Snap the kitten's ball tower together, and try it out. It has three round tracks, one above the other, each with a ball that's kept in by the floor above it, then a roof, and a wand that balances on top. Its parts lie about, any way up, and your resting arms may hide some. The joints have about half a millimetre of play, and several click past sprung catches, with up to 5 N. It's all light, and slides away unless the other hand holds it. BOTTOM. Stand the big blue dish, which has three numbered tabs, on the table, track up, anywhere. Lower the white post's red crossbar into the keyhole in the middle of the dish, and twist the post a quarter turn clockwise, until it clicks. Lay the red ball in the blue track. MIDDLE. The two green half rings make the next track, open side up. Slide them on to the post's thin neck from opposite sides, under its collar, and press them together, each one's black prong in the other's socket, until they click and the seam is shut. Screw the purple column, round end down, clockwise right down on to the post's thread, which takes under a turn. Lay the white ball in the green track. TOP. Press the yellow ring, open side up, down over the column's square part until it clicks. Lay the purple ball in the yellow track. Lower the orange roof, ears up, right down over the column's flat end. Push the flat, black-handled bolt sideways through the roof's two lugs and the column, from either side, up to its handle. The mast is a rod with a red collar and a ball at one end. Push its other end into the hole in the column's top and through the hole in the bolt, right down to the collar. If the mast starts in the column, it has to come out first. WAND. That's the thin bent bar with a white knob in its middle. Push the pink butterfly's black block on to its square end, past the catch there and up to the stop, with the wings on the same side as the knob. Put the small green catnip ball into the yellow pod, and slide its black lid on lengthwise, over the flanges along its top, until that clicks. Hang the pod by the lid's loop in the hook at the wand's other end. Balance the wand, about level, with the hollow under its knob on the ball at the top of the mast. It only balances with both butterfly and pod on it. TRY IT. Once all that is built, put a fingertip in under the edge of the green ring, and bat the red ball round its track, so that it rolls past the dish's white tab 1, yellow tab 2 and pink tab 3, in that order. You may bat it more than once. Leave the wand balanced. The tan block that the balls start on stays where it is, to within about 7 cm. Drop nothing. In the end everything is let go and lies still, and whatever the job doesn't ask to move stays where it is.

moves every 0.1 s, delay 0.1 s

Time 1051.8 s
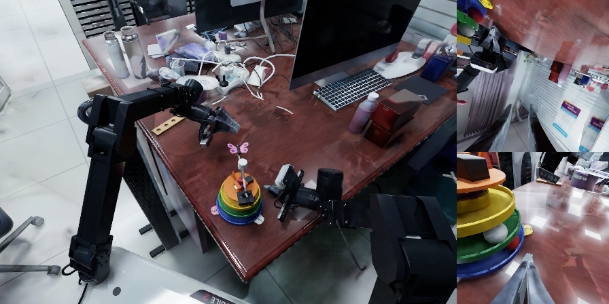C550 R527656353419534548549492587000 L506629389592524469525525594024

hold
hold
hold
hold
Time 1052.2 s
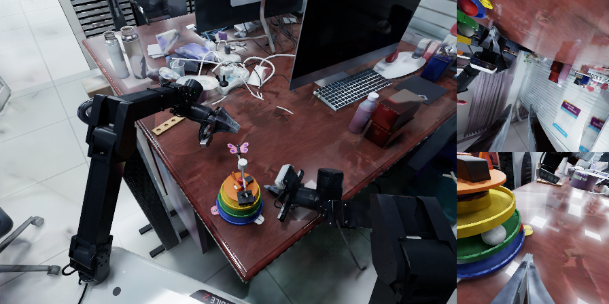C550 R527656353419534548549492587000 L506629389592524469525525594024

hold
hold
hold
hold
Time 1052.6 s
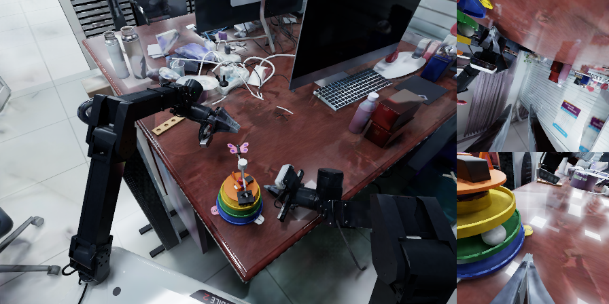C550 R527656353419534548549492587000 L506629389592524469525525594024

hold
hold
hold
hold
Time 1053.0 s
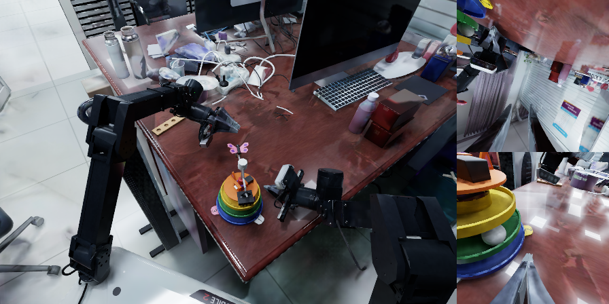C550 R527656353419534548549492587000 L506629389592524469525525594024

hold
hold
hold
hold
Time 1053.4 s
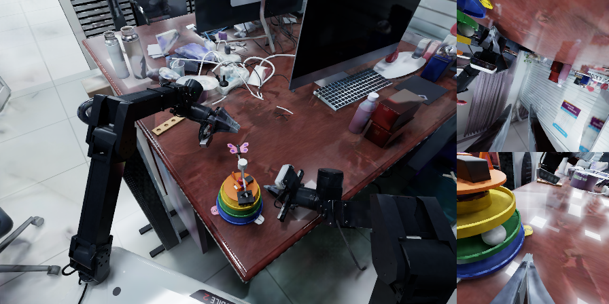C550 R527656353419534548549492587000 L506629389592524469525525594024

hold
hold
hold
hold
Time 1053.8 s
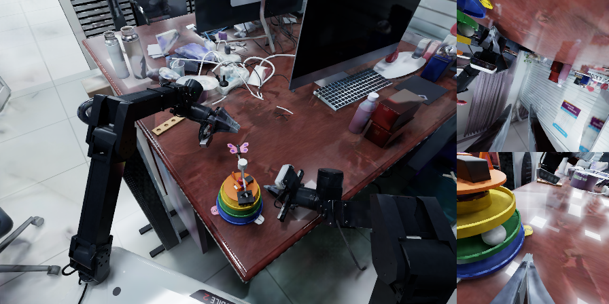C550 R527656353419534548549492587000 L506629389592524469525525594024

hold
hold
hold
hold
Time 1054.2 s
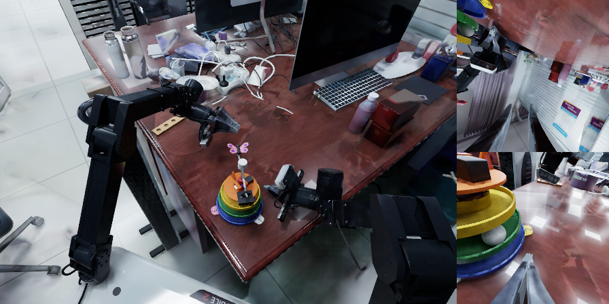C550 R527656353419534548549492587000 L506629389592524469525525594024

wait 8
L491496501503501500500
L482493501505502499500
L482497499515505496500
L486503497523507493500
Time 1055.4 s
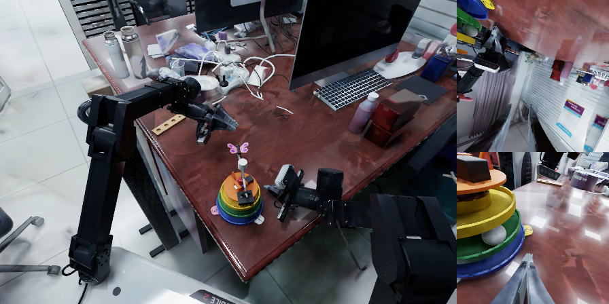C550 R527656353419534548549492587000 L501627389592525469528516595024

L492506495531510491500
L495507493535511489500
L495510493539512488475
L495511493542513487475
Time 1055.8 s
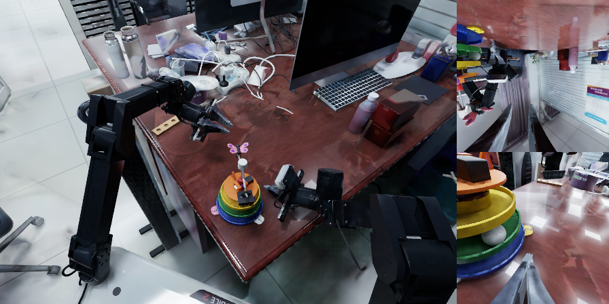C550 R527656353419534548549492587000 L499629387591525467539473588012

L495512493547515486488
L496515492550517485500
L496518490552518483500
L497519489554519482500
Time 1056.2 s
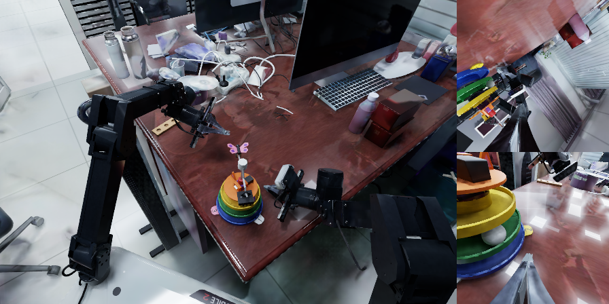C550 R527656353419534548549492587000 L498633385590527466542423548000

L498519489556520481500
L498519490557521480500
L499518489556522479500
L499519487555522479500
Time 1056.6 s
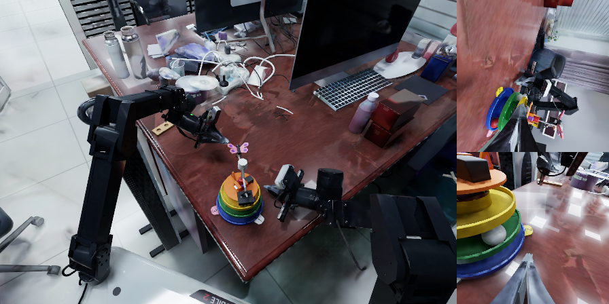C550 R527656353419534548549492587000 L497639382588529463521405477000

L500519486553522479500
L501518487552521479500
L502516488549521479500
L501516488547520480500
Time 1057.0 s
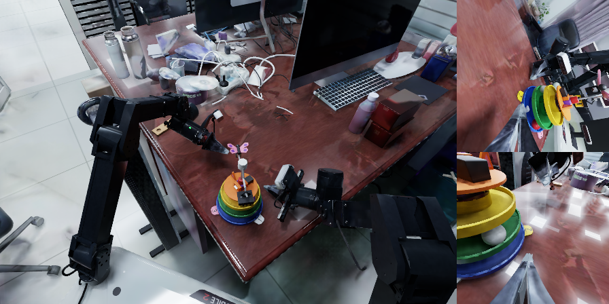C550 R527656353419534548549492587000 L498645377586530459486436424000

L502515487543519481500
L502515486540518482500
L503512486538517483500
L504511486536516483500
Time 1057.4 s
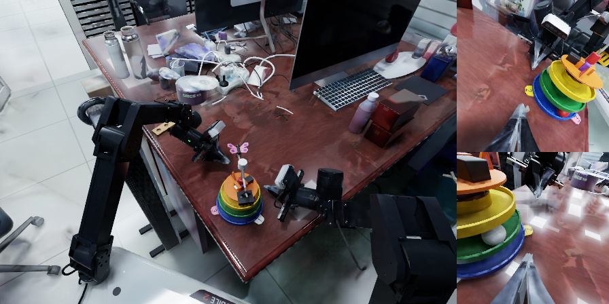C550 R527656353419534548549492587000 L499651371584532455458484411000

L507512481528513487500
L509514476521510490500
L507508484513505494500
L503502496507502497500
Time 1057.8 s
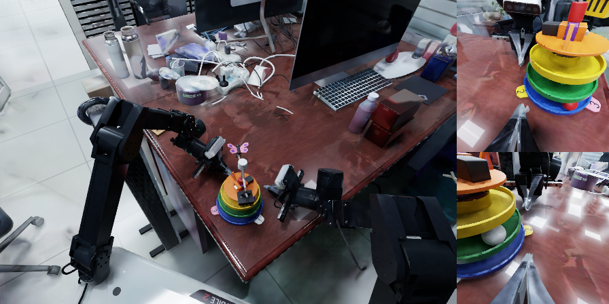C550 R527656353419534548549492587000 L502655363582533453446515417000

hold
L498499501
hold
hold
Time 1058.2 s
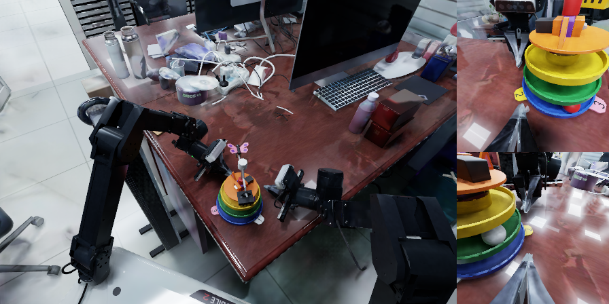C550 R527656353419534548549492587000 L502655363582533453446517418000

L484500494491497505500
L469500488482494510500
L475500490486495509500
L490500494494498504500
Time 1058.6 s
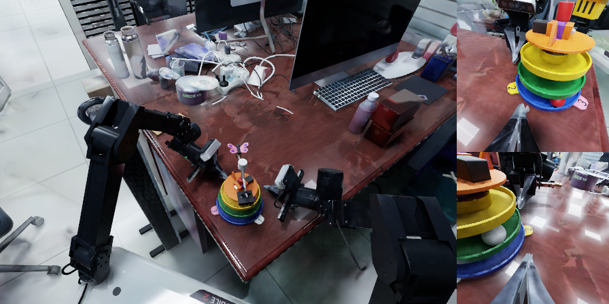C550 R527656353419534548549492587000 L494655362582533454451501413000

L500499497
L500500498
hold
hold
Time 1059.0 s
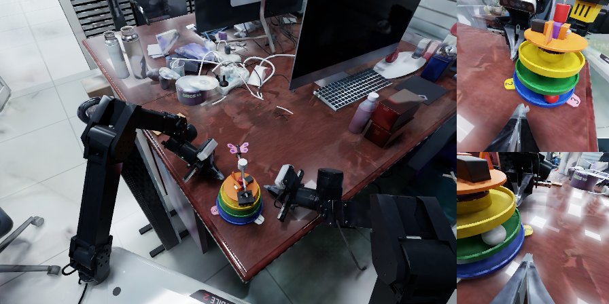C550 R527656353419534548549492587000 L494655361582533454450501413000

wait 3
L501501496
L502502494499498500500
L504502492
L505501494501497500500
L505499496
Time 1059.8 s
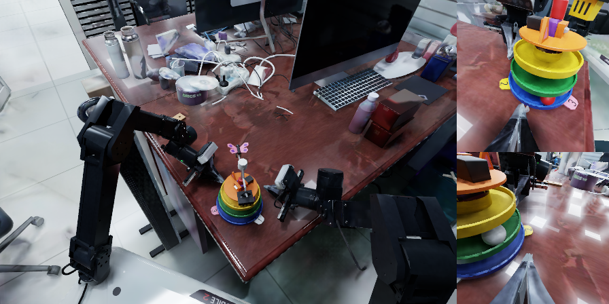C550 R527656353419534548549492587000 L494656358583534455452500412000

L506499498
L506501497
L506501495
L506501496
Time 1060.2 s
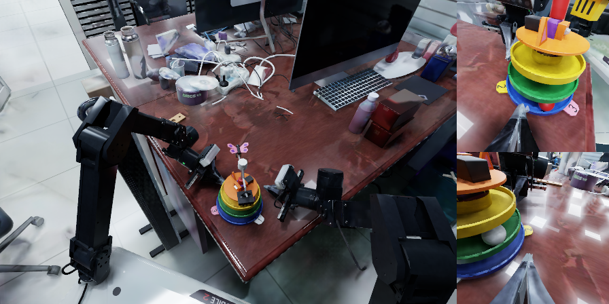C550 R527656353419534548549492587000 L496656356583534456453499412000

L504500498
L502499500
hold
hold
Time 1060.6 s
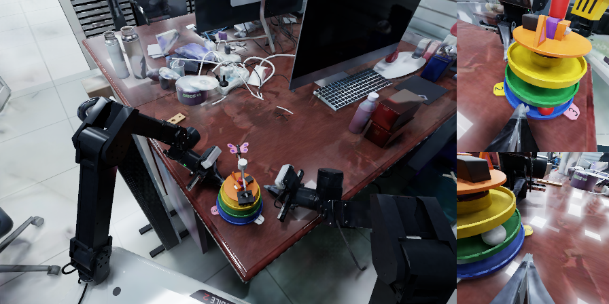C550 R527656353419534548549492587000 L497656356583534456453500412000

hold
hold
hold
hold
L501499501
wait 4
L483500467
L466502434
L475501451
L492501485
hold
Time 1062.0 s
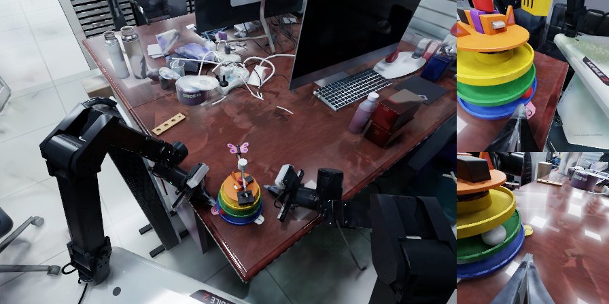C550 R527656353419534548549492587000 L489656340583534456453500412000

hold
hold
hold
hold
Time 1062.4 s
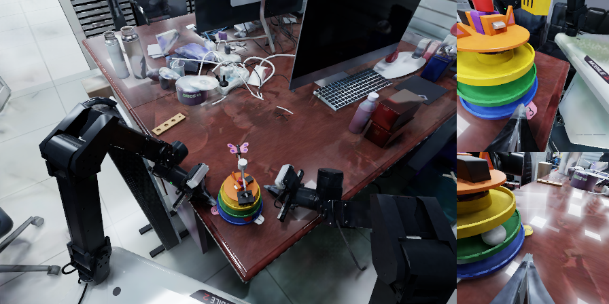C550 R527656353419534548549492587000 L489656339583534456453500412000

hold
hold
hold
hold
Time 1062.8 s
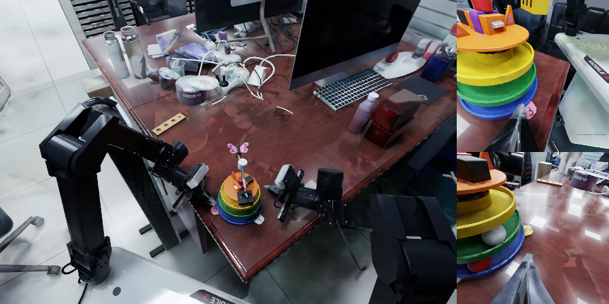C550 R527656353419534548549492587000 L489656339583534456453500412000

hold
hold
hold
hold
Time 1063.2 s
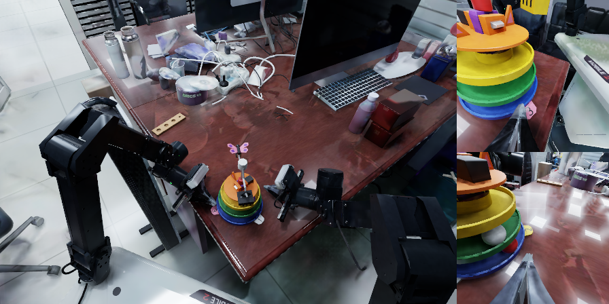C550 R527656353419534548549492587000 L489656339583534456453500412000

hold
hold
hold
hold
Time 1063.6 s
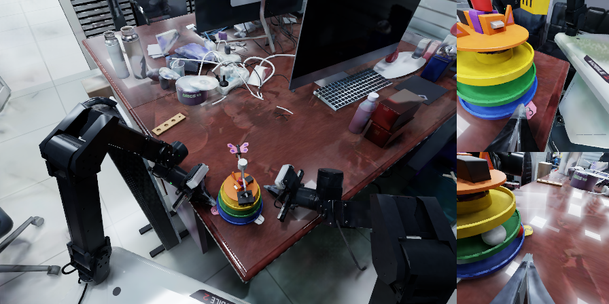C550 R527656353419534548549492587000 L489656339583534456453500412000

hold
hold
hold
hold
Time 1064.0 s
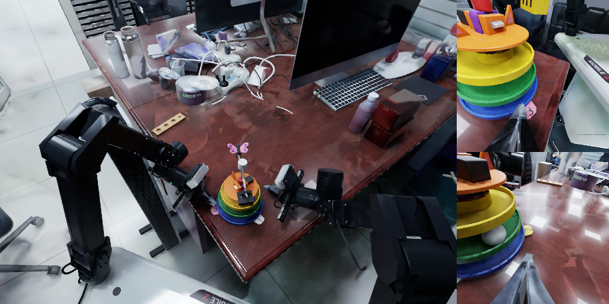C550 R527656353419534548549492587000 L489656339583534456453500412000

hold
hold
hold
hold
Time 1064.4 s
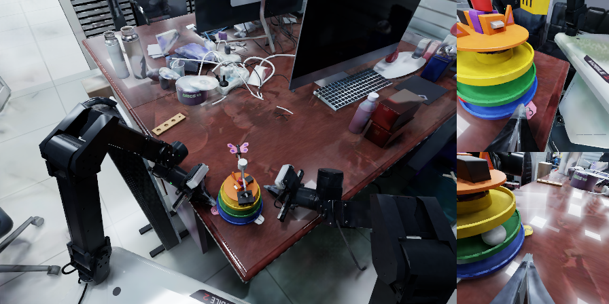C550 R527656353419534548549492587000 L489656339583534456453500412000

hold
hold
hold
hold
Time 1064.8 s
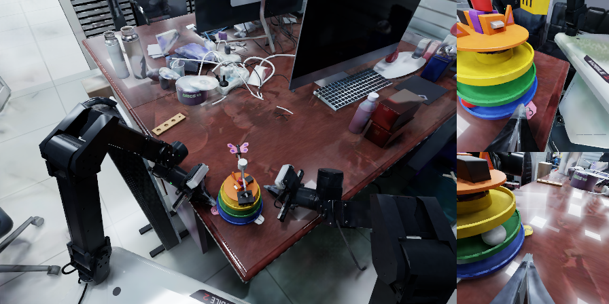C550 R527656353419534548549492587000 L489656339583534456453500412000

hold
hold
hold
hold
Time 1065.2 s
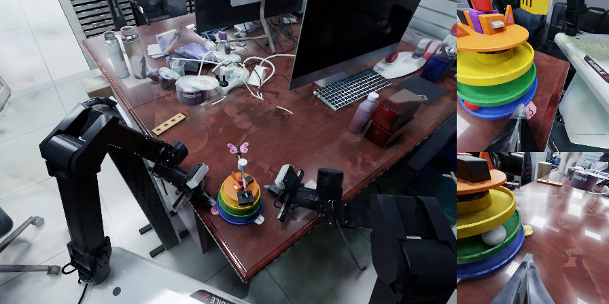C550 R527656353419534548549492587000 L489656339583534456453500412000

hold
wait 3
R511492502 L489492500
R523485503 L478484501
R532474496498507499540 L470470506499492505540
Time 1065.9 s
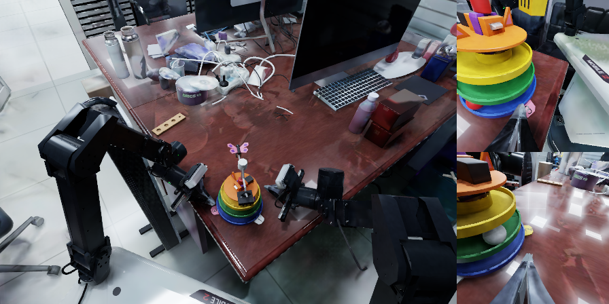C550 R530653353419534548549492587000 L485654340584533457454501411000

R534470487496512498540 L468461509500485511540
R532467477493518497540 L474460515500476514540
R532469471490523497529 L480464517497469514530
R528471468489526498516 L488471518495467511517
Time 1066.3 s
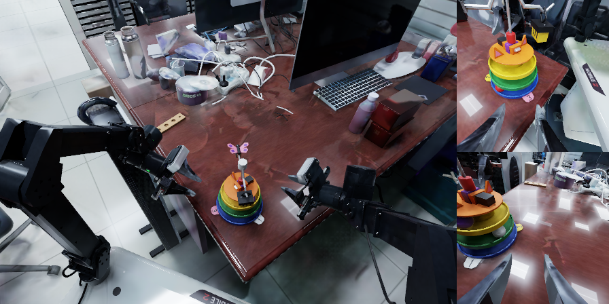C550 R543640345432539562565494576053 L475638345587544480479499402052

R526475468490527499506 L492476519495467507507
R522481473490527500500 L495484517495470503500
R519486478491527501500 L496488515497472500500
R512495488494517501500 L498494511498482500500
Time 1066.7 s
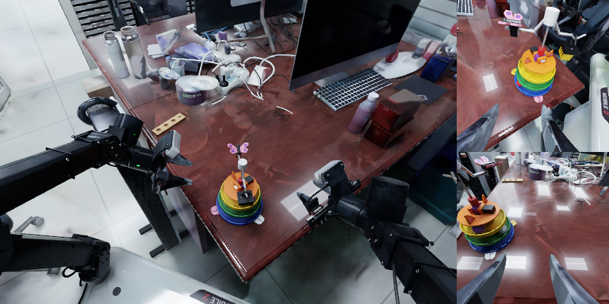C550 R550629334455546576586499552059 L473630349587548510515495401059

R506501496496508501500 L499497509499491500500
R503504500497503500500 L499501506499496501500
R502503501 L499501504
R502501502 L499501504
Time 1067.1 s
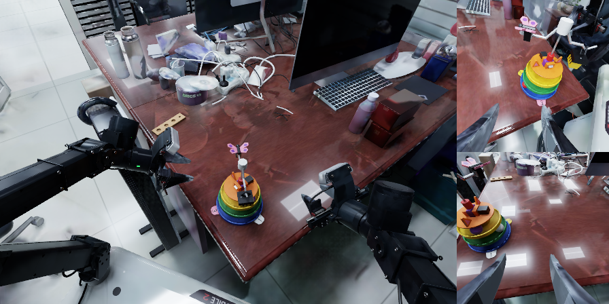C550 R551630333459549577589501546059 L473629350586548515521493402059

R502501502 L500501504
R502501502 L500501504
R502500502 L499500504
R502500502 L499500504
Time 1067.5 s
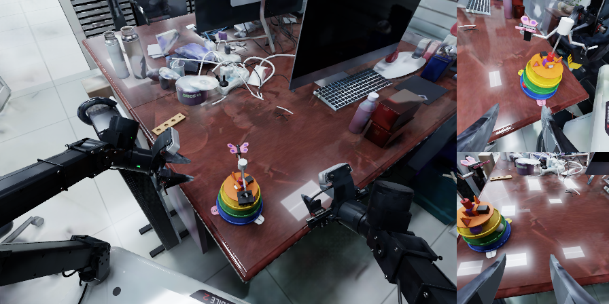C550 R551630333459549577589501546059 L473629350586548515521492403059

R502500502 L499500504
R502500502 L499500504
R502500502 L499500504
R501500502 L499500504
L499500504
L500500503
